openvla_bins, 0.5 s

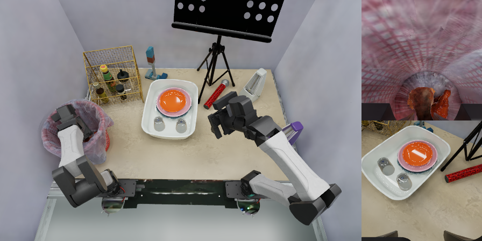R 164 24 824, -40 -15 90, 82 -51 28, 74. L -455 86 941, -39 11 91, 72 -58 37, 29. Camera 954, 0 -49 -87

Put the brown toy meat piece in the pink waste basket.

128 128 128 128 128 128 255 128 134 137 126 129 127 0
